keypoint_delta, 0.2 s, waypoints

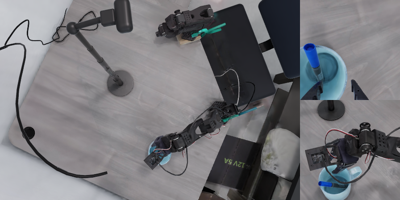R 28 904 -133, -48 85 -22, -68 -21 70, 29. Camera 1051, 0 100 7, 100 0 0

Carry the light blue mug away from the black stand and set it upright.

R497499504495498500495496500
